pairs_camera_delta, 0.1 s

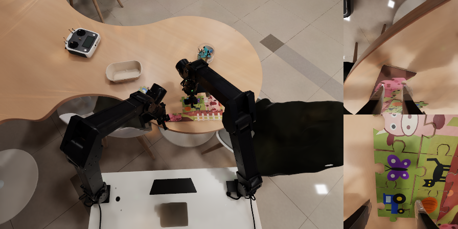R 87 -82 880, 2 38 92, 6 92 -38, 54. L -29 9 838, 33 25 91, -36 -86 37, 23. Camera 805, -1 -39 -92

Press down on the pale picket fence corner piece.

R: position x=+0 y=+0 z=+0 grip=-1 | L: rotation rx=+0.1 ry=+0.0 rz=-0.1 grip=+3
